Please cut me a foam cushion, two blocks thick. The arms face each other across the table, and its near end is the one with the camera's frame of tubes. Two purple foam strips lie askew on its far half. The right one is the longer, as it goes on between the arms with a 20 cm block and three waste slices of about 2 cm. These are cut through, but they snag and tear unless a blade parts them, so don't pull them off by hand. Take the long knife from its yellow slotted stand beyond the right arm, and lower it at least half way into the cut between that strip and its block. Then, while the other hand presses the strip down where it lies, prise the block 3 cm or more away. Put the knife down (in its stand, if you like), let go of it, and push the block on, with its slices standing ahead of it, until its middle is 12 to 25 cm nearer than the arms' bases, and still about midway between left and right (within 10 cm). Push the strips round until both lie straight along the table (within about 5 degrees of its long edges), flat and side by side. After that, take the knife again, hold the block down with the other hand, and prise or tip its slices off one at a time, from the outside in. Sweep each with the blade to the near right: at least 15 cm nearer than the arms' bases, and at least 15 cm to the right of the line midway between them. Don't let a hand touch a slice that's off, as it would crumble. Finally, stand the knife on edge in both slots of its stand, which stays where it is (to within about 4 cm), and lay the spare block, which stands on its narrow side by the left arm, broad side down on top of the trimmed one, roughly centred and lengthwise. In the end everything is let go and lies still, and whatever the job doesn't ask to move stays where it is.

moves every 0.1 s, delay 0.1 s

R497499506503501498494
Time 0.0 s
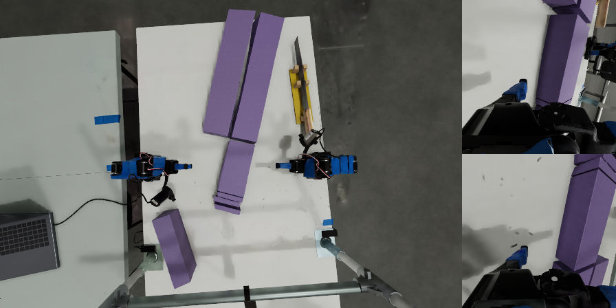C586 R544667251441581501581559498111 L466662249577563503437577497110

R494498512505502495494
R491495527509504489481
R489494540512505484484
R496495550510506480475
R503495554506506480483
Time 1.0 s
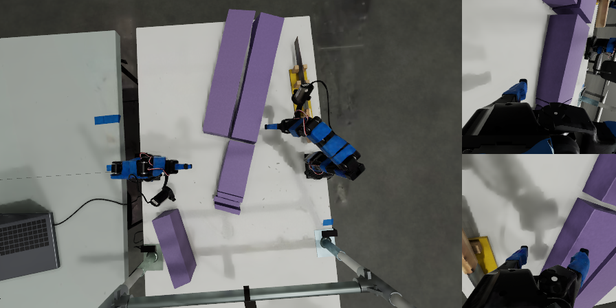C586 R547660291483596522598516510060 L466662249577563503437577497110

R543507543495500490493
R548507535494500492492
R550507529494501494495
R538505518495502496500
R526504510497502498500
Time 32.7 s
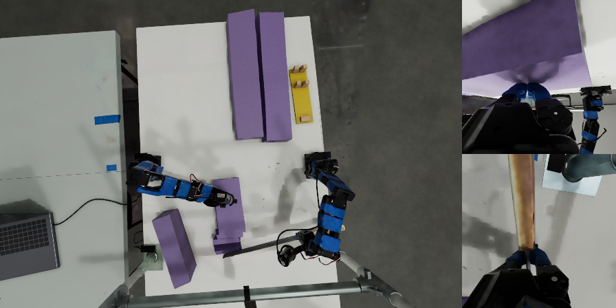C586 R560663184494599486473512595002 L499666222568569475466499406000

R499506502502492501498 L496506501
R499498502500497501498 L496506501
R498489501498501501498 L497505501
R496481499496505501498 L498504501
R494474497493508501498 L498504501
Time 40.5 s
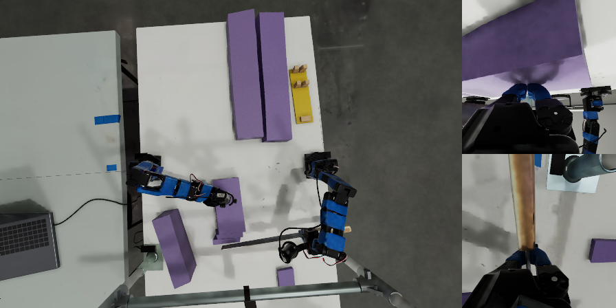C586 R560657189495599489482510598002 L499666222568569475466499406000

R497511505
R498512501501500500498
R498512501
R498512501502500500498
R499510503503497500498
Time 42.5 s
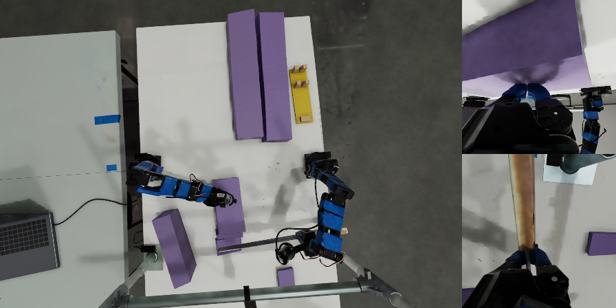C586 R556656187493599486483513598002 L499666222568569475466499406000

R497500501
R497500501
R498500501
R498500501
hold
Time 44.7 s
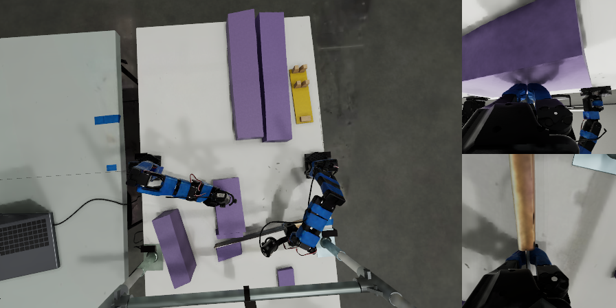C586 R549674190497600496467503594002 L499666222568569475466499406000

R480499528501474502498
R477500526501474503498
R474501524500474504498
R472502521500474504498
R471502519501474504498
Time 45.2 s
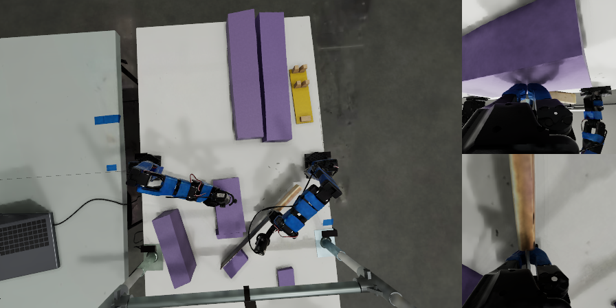C586 R538675202496600496424499566002 L499666222568569475466499406000

R483501508501474504498
R498501500501474502498
R511501493501472502498
R518500490501471502498
R523500491501471502498
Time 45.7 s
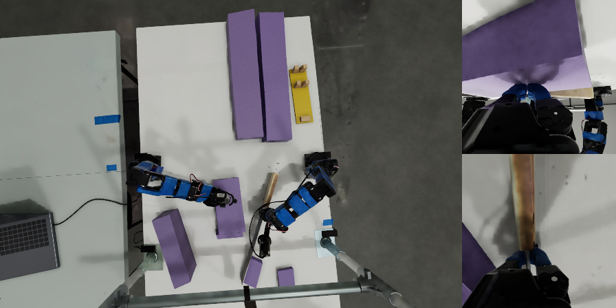C586 R534676204494600495403496524002 L499666222568569475466499406000

R521499492499473503498
R516499495499480503498
R511498496499487502498
R507497496498497501498
R506497496498505501498
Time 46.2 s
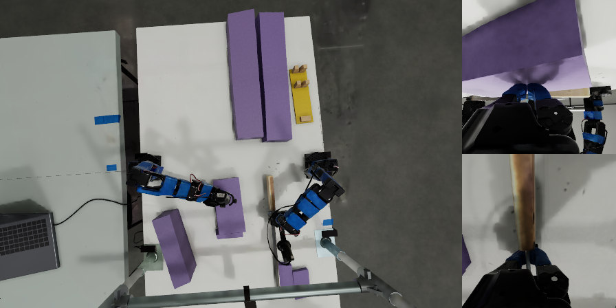C586 R542676202494600493401494491002 L499666222568569475466499406000

R509497494497517500498
R511496492495524499498
R513494491495526499498
R514494491495528498498
R513492492495528498498
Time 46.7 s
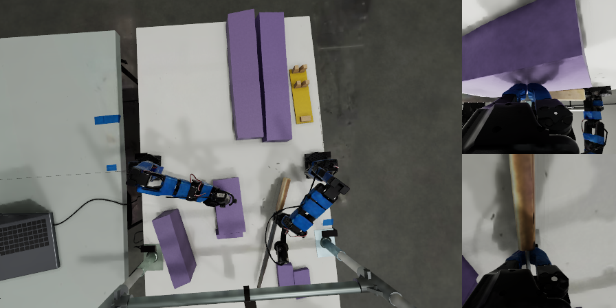C586 R545674200493599492404496526002 L499666222568569475466499406000

R513490492495528498498
R512485493495528498498
R512482494495527497498
R513479493496528496498
R514476491496528496498
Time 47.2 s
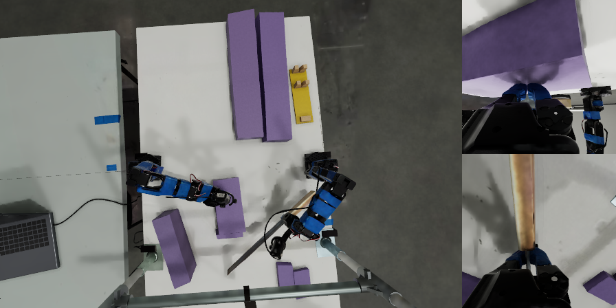C586 R550668197492599489439504579002 L499666222568569475466499406000

R516472487496526496498
R519471485496525496498
R516479487497517497498
R513488491500509497498
R508495496501503499498
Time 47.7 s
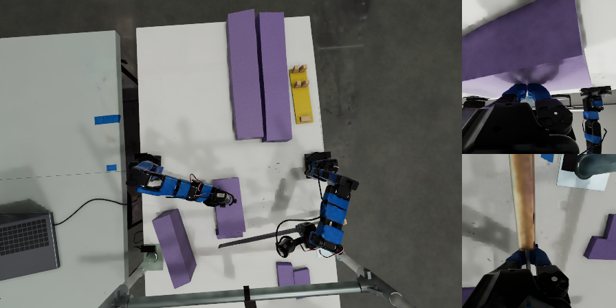C586 R557656193494599488481511598002 L499666222568569475466499406000

R504500498
R502501499
R502501499
R502501499
R502500499
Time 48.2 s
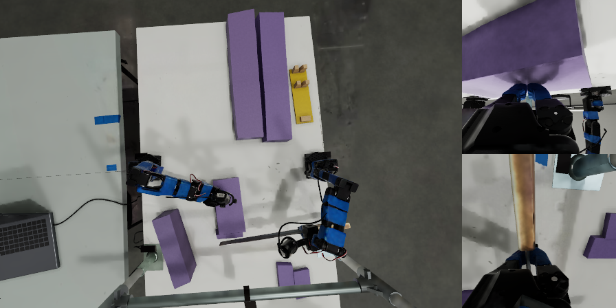C586 R558655192494599488484510598002 L499666222568569475466499406000

hold
hold
hold
hold
R503502503
R505504506501500500498
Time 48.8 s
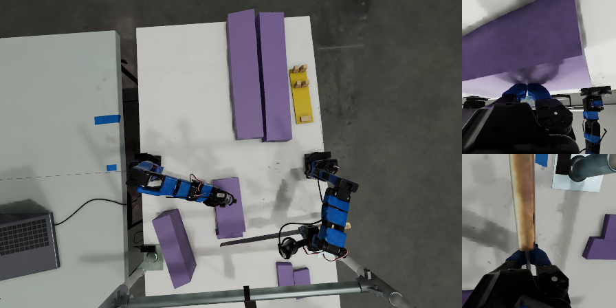C586 R559655192494599489483510598002 L499666222568569475466499406000

R506507507501500499498
R505508507500500500498
R503511505501500500498
R501512501501501500498
R500512500501501499498
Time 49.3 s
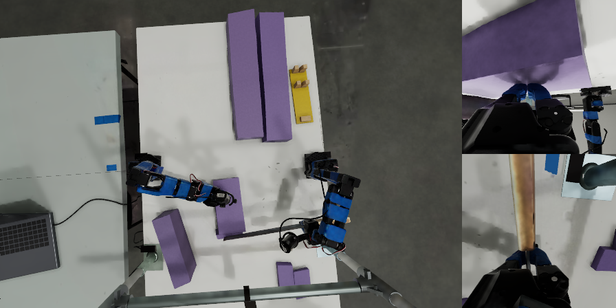C586 R561660195496600492482507598002 L499666222568569475466499406000

R500513501502500499498
R500511502503497499498
R501509503503494500498
R501508503503492500498
R500508503503492500498
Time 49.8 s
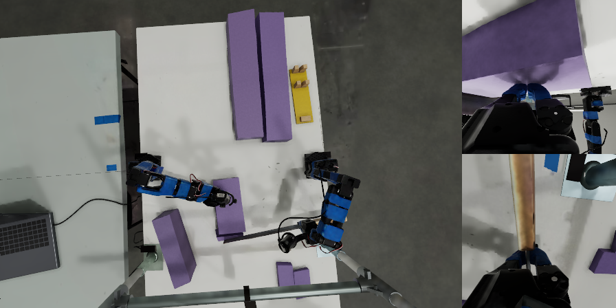C586 R561663194495599490477508597002 L499666222568569475466499406000

R500507503503492500498
R500507503502493500498
R500499502500497500498
R500490502499501500498
R498482500496505501498
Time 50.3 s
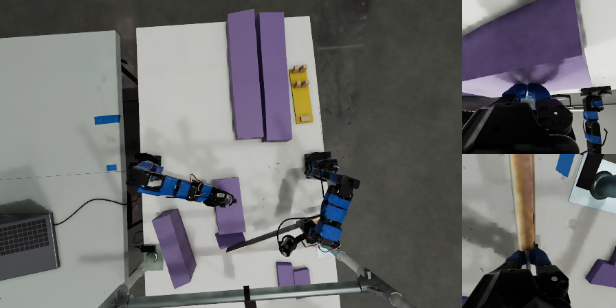C586 R561664194496600492466506594002 L499666222568569475466499406000

R496476497494508501498
R492481495495511501498
R490488494497513500498
R492495496500510499498
R493499498501507499498
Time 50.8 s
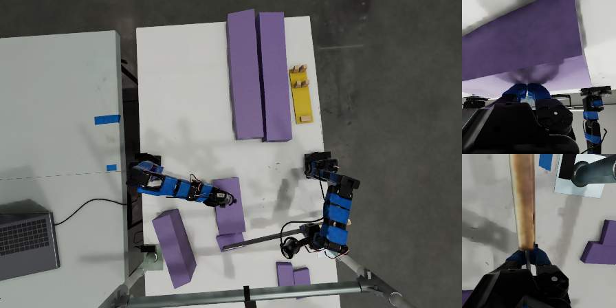C586 R560656192494599487479511597002 L499666222568569475466499406000

R496500499501504499498
R497500501
R498501501
R498500501
R498500501
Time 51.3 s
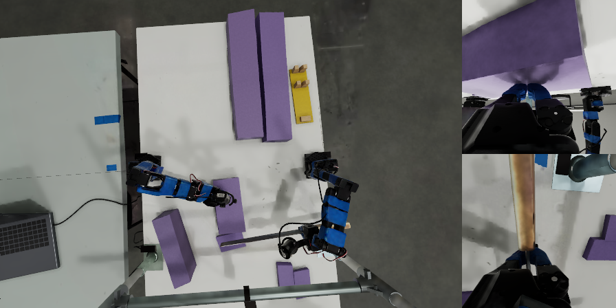C586 R559656192494599488483510598002 L499666222568569475466499406000

R498500501
hold
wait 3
R497506499
R494511498502501499498
R493521496505501498498
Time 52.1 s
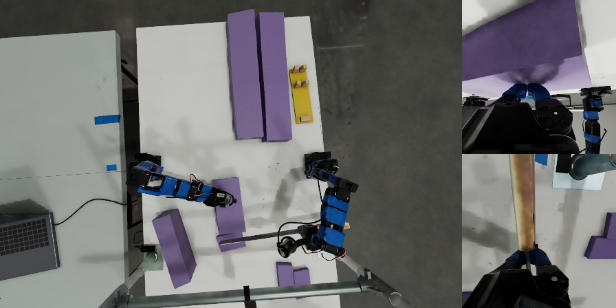C586 R558657192495599490485509598002 L499666222568569475466499406000

R494527495506501498498
R496526497504500498498
R498525501503499499498
R499522503503500499498
R500520502503499499498
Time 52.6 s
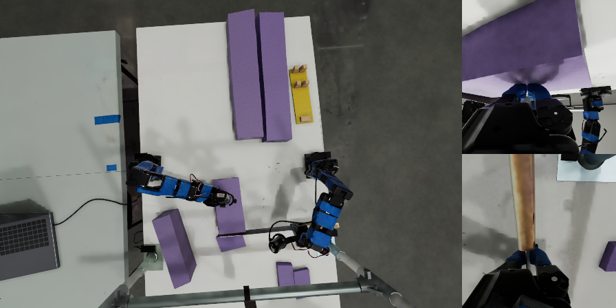C586 R556669191497600497488503599002 L499666222568569475466499406000

R497512503501494500498 L501493499499500498500
R495507506500490501498 L501488499498500496500
R489504513499482502498 L503474498497500491500
R484502520499475503498 L506459497495500485500
R481500525500474502498 L509446496493500480500
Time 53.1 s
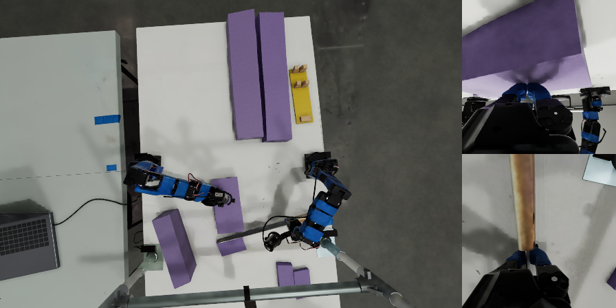C586 R552674195498600498466501594002 L497666223567570475466499406000

R479499528501474502498 L514434494491500475500
R477501526500474503498 L510426483490504473514
R475503525500474504498 L501424474490508475509
R472502522500474504498 L482437461493516485522
R470501519500475504498 L468448453496521492516
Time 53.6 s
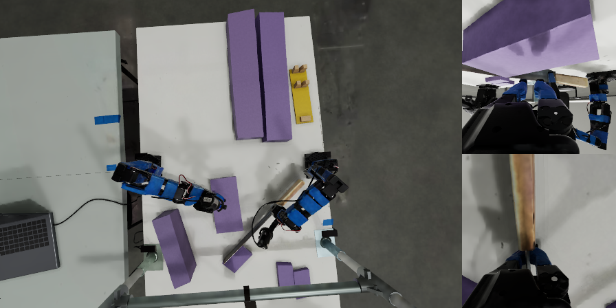C586 R541675207497600497424499565002 L492655218569564467458499409011

R481501508500475503498 L459453453497524495528
R495501500501474502498 L456453457497524495520
R507501494501472502498 L453454463496524495530
R513500491501471502498 L451455469496524496521
R518500492501471502498 L450458475495523497531
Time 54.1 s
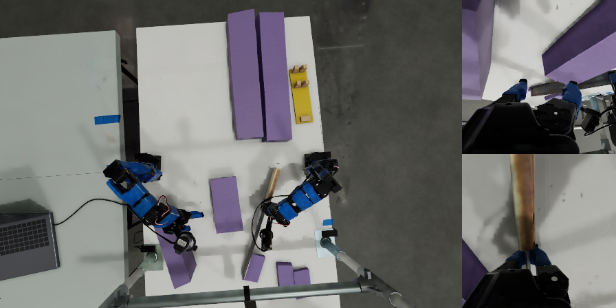C586 R535675210495600496403496525002 L466650200539581456425500434052

R517499493499473503498 L448461479495523498521
R513499495499480503498 L452468482493519500528
R509498496499486502498 L456475482491516501519
R504498497499493502498 L469477486490511500517
R502499498499497501498 L481476488488506499508
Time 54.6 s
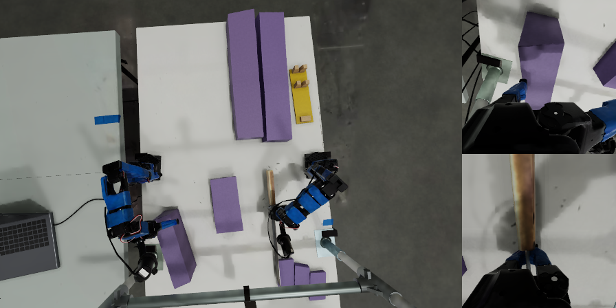C586 R542676207495600495401494491002 L440649195513591461407498463093

R501499498 L493475489485502498500
R501499498 L499474489484501496500
R501499499 L501473489483501496500
R502499498 L501473489483501496500
R501499498 L501473489484501496500
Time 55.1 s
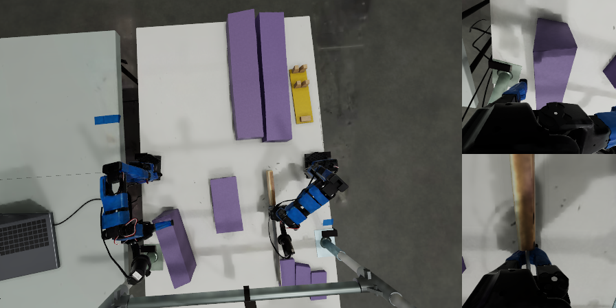C586 R542675207495600494401494490002 L436649194510592463406496466099

L501473489484501496500
L500479492488501497500
L500486496492500498500
L500491497495500499500
L500495498497500499500
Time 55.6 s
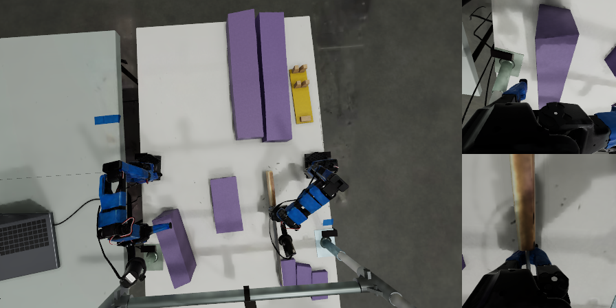C586 R542675207494600494401494489002 L436644192512588454406495467099

L500497499
hold
hold
hold
R500495501499505500498
R499489501499509500498
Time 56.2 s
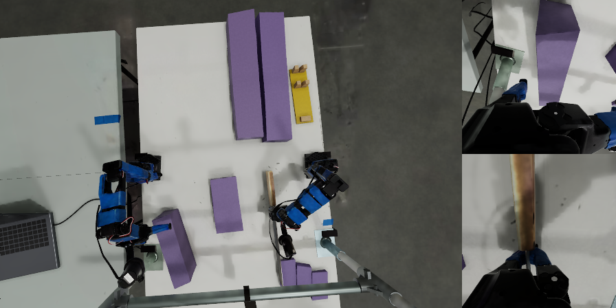C586 R542675207494600494401493489002 L436643192512587453406495467099

R499478502498519500498
R497469502496528500498
R491467504495531501498
R488471507495532500498
R485480513497534499498
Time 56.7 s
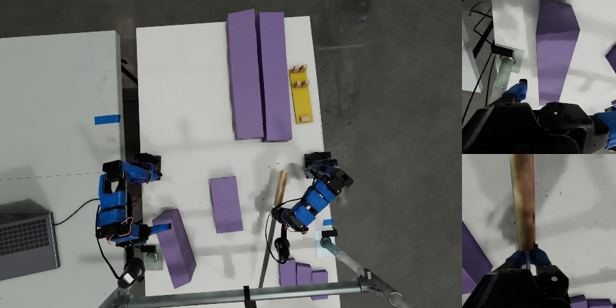C586 R541663208492599492404494528002 L436643192512587452406495467099

R482485515497534499498
R480489519497534499498
R479492523498534499498
R478494529498534498498
R478495534498534499498
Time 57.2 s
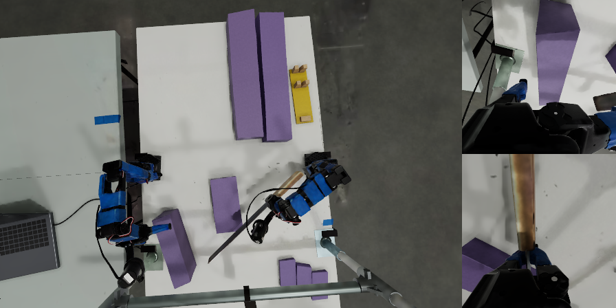C586 R532657217489599493436498577002 L436643192512587452406495467099

R477498547499535498498
R477500556500535498498
R483501564500536499498
R490502568500535499498
R500501570500535498498
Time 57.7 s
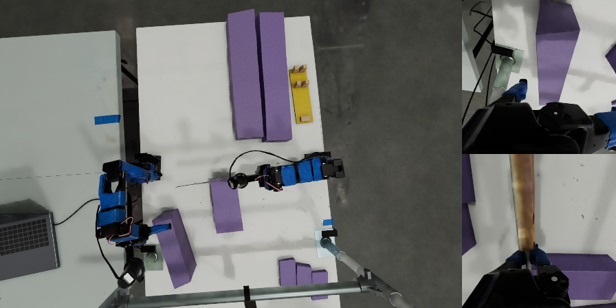C586 R522656244486599499490500600002 L436643192512587452406495467099

R508501570499535498498
R516501567499535499498
R523501565499535499498
R532502561499535499498
R538502558499535499498
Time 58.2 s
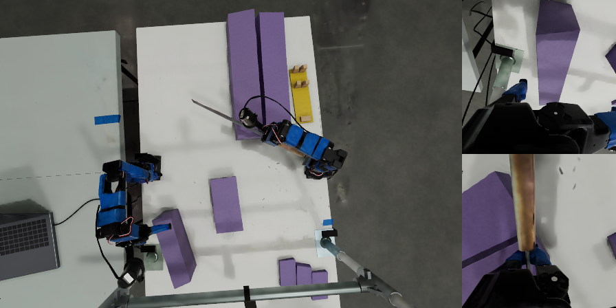C586 R528656278488599506548500588002 L436643192512587452406495467099

R546502552499535499498
R550501547499535499498
R554501540498534499498
R556502535499533500498
R551503530498530500498
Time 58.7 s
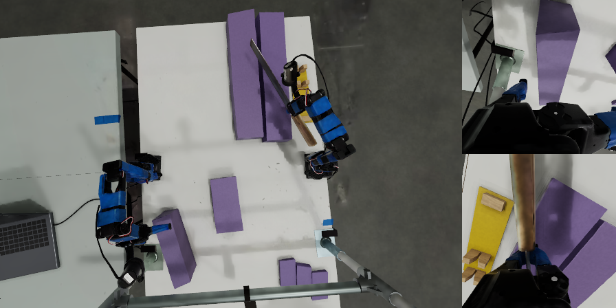C586 R553656302494599511589500546002 L436643192512587452406495467099

R545503526497527499498
R531503517497518500498
R521504509497512500498
R510502504498506500498
R503501502499503500498
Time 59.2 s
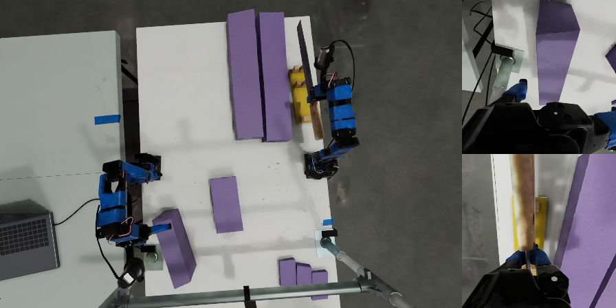C586 R569658311498599510599500516002 L436643192512587452406495467099

hold
R502501500
hold
hold
hold
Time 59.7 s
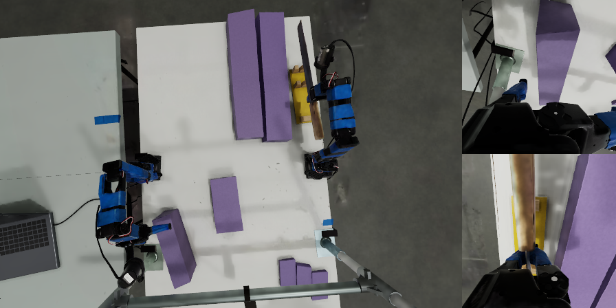C586 R569658312498600510599501515002 L436643192512587452406495467099

hold
hold
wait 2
R501504500499501500498 L500505500503500501500
R502508499499502500498 L501512500506500501500
R502516498498502500498 L502525498510500502500
